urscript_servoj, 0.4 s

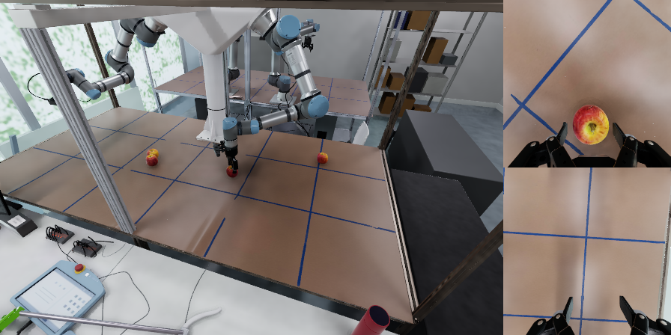R joints 90 -97 98 -90 131 -4, 442 -835 209, 0 -5 -100, 8 -100 5, 87. L joints -39 -109 -99 -101 -116 -11, 453 301 51, 0 0 -100, -78 -63 0, 88. Camera 1492 742 899, -77 -24 -60, -30 95 1
servoj([1.5737, -1.6882, 1.7182, -1.5745, 2.2903, -0.0665]) # right
rq_move(1) # right
servoj([-0.6828, -1.9067, -1.7202, -1.7702, -2.0333, -0.1839]) # left
rq_move(0) # left

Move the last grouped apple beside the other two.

servoj([-0.6568, -1.9145, -1.6507, -1.8375, -2.0169, -0.2054]) # left
